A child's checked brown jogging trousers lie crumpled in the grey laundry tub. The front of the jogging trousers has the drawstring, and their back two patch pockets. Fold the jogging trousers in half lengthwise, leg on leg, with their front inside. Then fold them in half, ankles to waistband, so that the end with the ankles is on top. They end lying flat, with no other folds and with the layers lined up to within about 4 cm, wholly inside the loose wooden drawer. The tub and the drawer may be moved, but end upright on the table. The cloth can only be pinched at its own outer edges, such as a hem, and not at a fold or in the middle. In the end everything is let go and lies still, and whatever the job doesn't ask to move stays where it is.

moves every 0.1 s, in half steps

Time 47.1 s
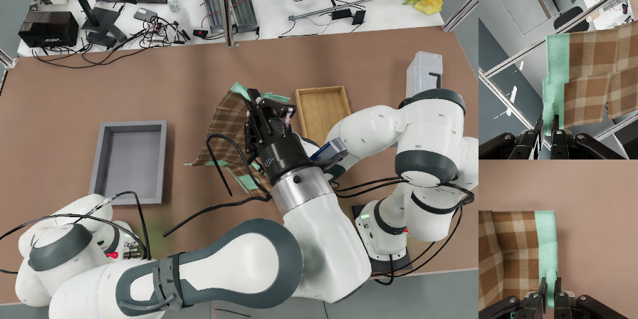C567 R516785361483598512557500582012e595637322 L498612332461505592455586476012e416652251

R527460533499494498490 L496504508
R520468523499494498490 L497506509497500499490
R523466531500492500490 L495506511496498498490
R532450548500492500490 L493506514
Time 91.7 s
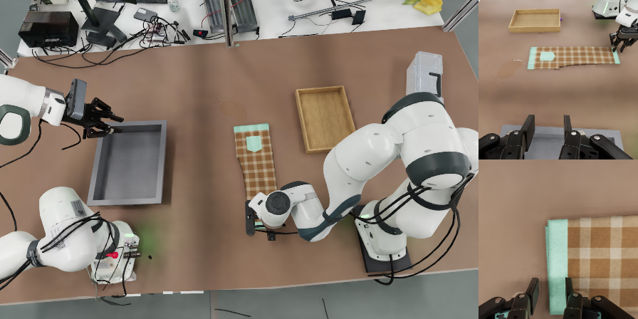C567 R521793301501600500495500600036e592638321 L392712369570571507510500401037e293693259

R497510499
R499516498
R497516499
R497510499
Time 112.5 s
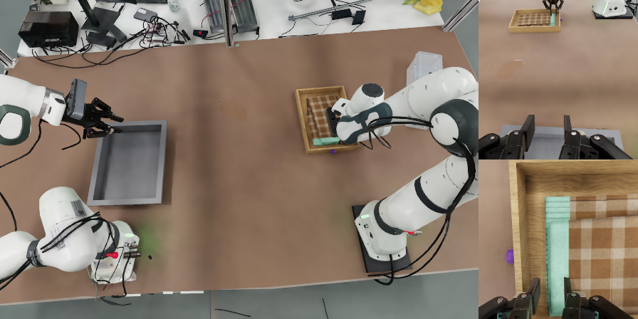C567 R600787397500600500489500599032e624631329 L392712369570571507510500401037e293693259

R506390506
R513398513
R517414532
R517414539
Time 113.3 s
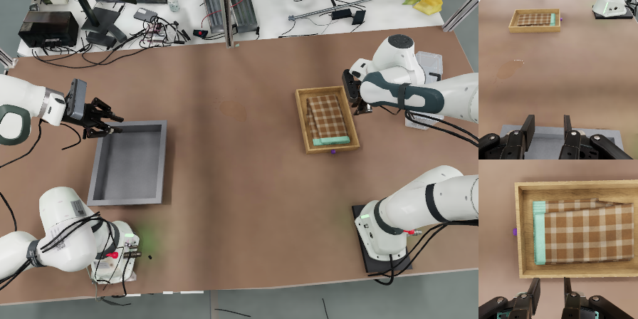C567 R606747411499600500489500599032e640629308 L392712369570571507510500401037e293693259

R515450526
R506488506
R499510496
hold
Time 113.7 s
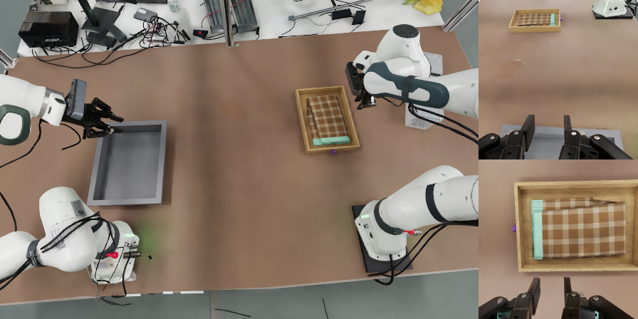C567 R607743412500600499489501599032e641629308 L392712369570571507510500401037e293693259

R502498503
hold
hold
hold
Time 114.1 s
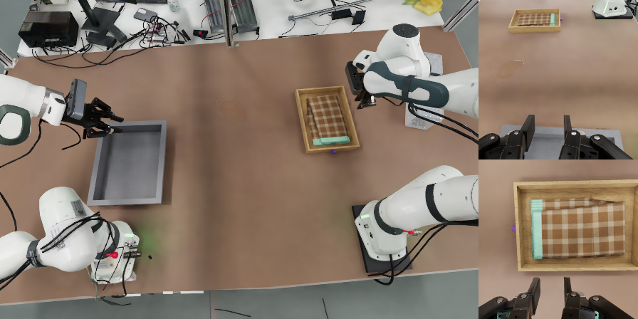C567 R607743413500600499489501599032e640629308 L392712369570571507510500401037e293693259

hold
hold
hold
hold
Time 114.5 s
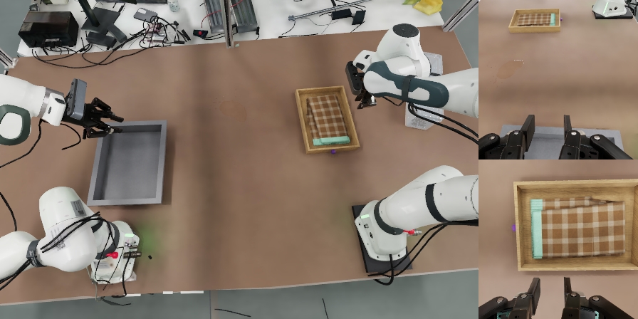C567 R607743413500600499489501599032e640629308 L392712369570571507510500401037e293693259

hold
hold
hold
hold
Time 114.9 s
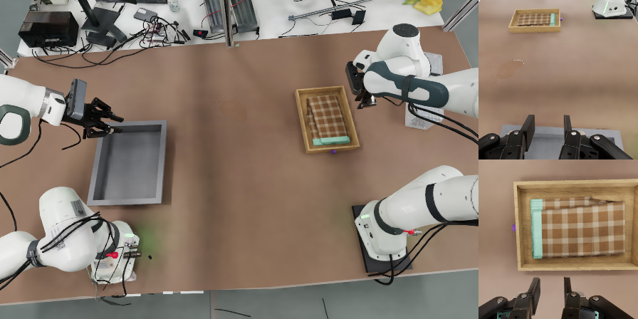C567 R607743413500600499489501599032e640629308 L392712369570571507510500401037e293693259

done
